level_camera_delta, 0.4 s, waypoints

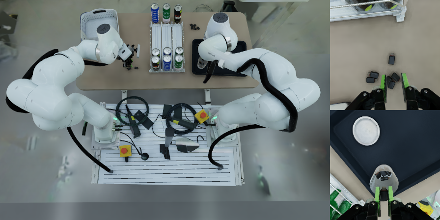R 250 1040 605, 0 100 0, 81 0 -59, 14. L -225 1084 587, 19 98 0, -2 0 -100, 31. Camera 1151, 0 97 24, 100 0 0

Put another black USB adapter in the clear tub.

R499530497500500500486 L523526499500500500499
